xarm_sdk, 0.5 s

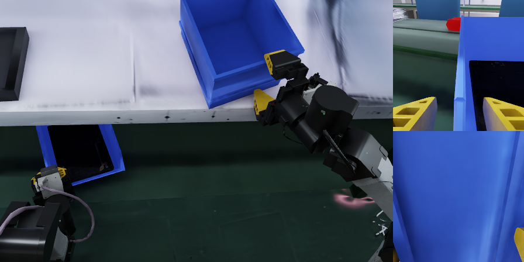R 374 -82 532, 94 33 -10, -9 -3 -100, 94. L 390 422 112, 95 30 -11, 31 -95 1, 40. Camera -123 194 1074, 55 -17 -82, -12 -98 13
right.set_servo_cartesian([374.1, -82.5, 531.5, -95.5, 0.3, -70.8])
right.set_gripper_position(850)
left.set_servo_cartesian([390.4, 421.8, 111.9, 172.4, -83.5, 25.4])
left.set_gripper_position(358)

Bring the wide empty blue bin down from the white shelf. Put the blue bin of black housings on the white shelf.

right.set_servo_cartesian([383.7, -76.7, 529.0, -96.4, -0.9, -69.6])
right.set_gripper_position(653)
left.set_servo_cartesian([396.9, 422.4, 109.6, 180.9, -82.9, 15.9])
left.set_gripper_position(0)
